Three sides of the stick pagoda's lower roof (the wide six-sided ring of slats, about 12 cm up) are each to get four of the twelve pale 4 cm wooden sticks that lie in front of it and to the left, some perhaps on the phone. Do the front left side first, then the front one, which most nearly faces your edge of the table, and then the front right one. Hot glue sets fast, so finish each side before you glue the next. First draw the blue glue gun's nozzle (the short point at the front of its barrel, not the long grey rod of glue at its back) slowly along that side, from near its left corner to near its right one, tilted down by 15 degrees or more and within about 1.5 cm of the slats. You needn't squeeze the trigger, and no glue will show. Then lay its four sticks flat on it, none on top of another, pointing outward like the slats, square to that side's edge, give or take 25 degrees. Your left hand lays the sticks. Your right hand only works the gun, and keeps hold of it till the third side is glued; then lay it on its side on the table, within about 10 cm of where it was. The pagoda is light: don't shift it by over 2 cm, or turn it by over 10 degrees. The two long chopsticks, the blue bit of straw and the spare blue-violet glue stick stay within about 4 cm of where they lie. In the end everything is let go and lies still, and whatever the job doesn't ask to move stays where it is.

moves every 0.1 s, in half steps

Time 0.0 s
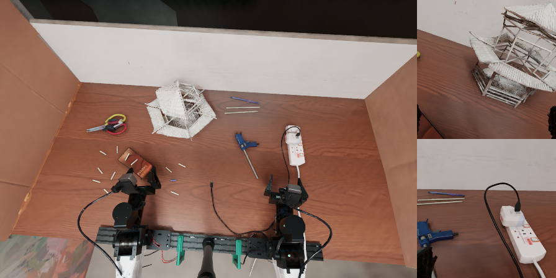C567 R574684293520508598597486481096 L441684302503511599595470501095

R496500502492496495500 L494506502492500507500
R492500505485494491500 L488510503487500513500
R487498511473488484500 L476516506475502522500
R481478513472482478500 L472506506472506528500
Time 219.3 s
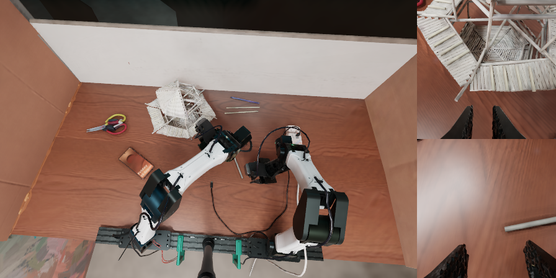C567 R547710298441580490483499598045 L495685336449559562575495566013

L509502489
L509500491
L509500491
L507500491
L504500496
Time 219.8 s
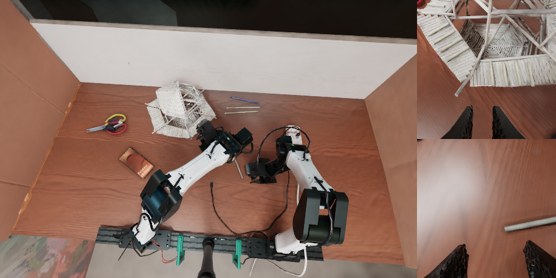C567 R547710298441580490483499598045 L496686335449559563575496565013

hold
hold
hold
hold
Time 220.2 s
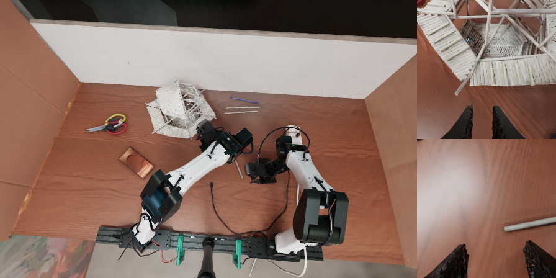C567 R547710298441580490483499598045 L496686335449559563575495566013

hold
hold
hold
hold
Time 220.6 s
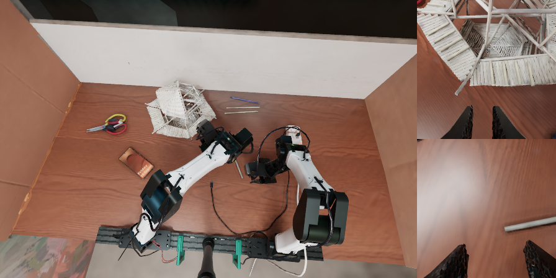C567 R547710298441580490483499598045 L496686335449559563575495566013

hold
hold
hold
hold
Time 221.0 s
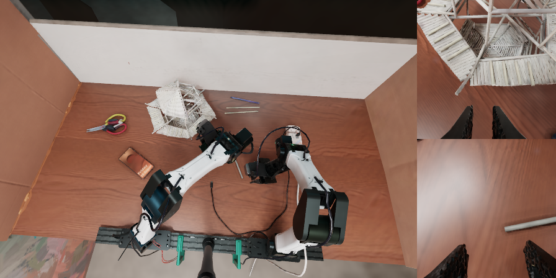C567 R547710298441580490483499598045 L496686335449559563575495566013

done
